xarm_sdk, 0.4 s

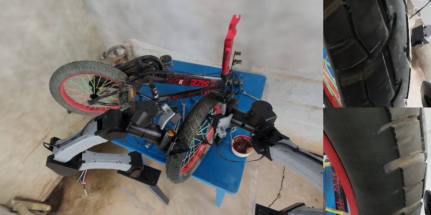R 265 37 385, 29 96 -3, 37 -8 92, 98. L 94 102 379, 22 -74 -64, -57 -63 54, 98. Camera -149 -37 960, 50 35 -79, 36 -92 -18
right.set_servo_cartesian([265.2, 36.6, 385.0, 92.0, -22.3, 162.5])
right.set_gripper_position(850)
left.set_servo_cartesian([94.4, 101.8, 379.4, 140.0, -33.7, -17.2])
left.set_gripper_position(850)

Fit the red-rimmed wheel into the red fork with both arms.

right.set_servo_cartesian([268.1, 47.3, 396.0, 90.9, -21.8, 163.4])
left.set_servo_cartesian([99.3, 93.9, 374.0, 140.4, -33.5, -16.2])
